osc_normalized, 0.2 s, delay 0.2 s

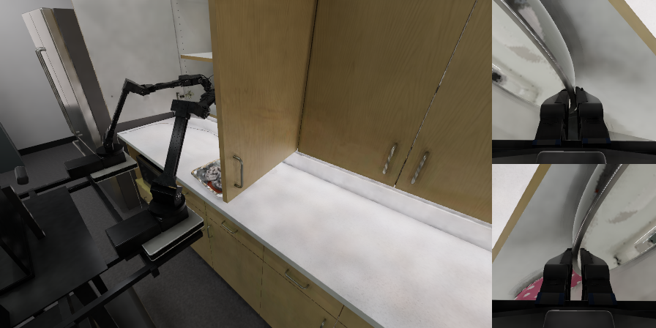R 613 -90 398, 63 2 -78, 58 65 48, 9. L 631 149 396, 65 -3 -76, -49 75 -45, 7. Camera -228 -897 780, 61 59 -52, 70 -72 0

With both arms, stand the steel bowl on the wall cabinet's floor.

[0.015, 0.007, 0.008, -0.003, 0.004, -0.003, 1.00, 0.013, 0.003, -0.006, 0.004, -0.001, -0.004, 1.00]
